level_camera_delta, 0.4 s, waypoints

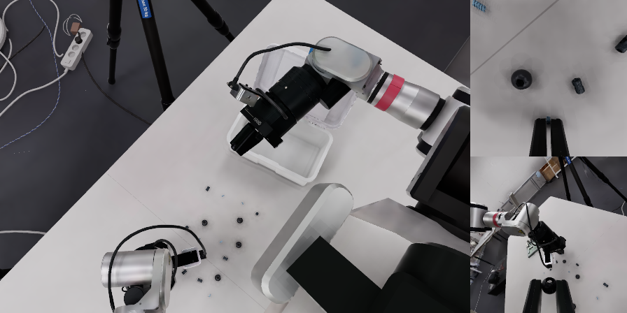R 10 666 236, -73 29 -61, -35 61 71, 14. L -187 928 -1, 0 100 0, 28 0 -96, 4. Camera 940, 0 95 31, 100 0 0

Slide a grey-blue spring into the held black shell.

R500500500500500500486 L501497500500500500498
